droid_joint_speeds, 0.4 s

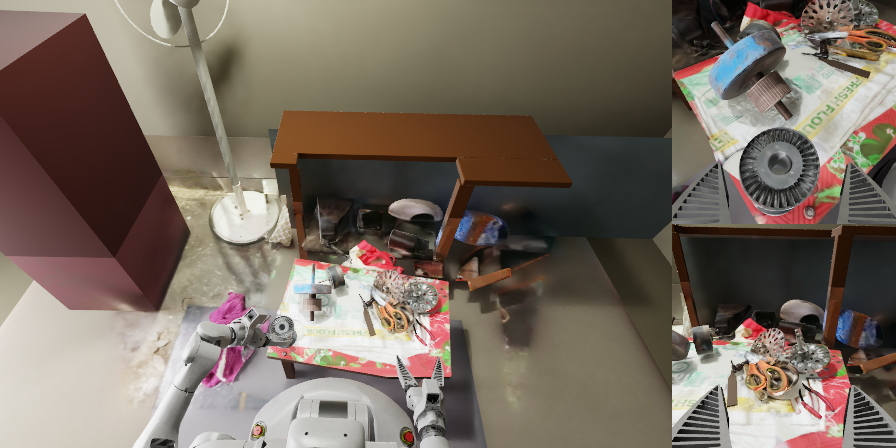R joints -127 3 8 -163 4 -18 5, 339 -266 214, 93 -2 -37, -1 -100 2, 119. L joints 61 45 -11 -134 -12 68 -53, 465 212 127, 45 -47 -76, -71 -70 1, 119. Camera -87 -20 1337, 66 3 -75, 4 -100 0

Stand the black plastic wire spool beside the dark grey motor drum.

[0.00, 0.00, 0.00, 0.00, 0.00, 0.00, 0.00, 0.01, -0.10, -0.08, 0.22, 0.14, 0.06, -0.09, 0.12, 0.01]
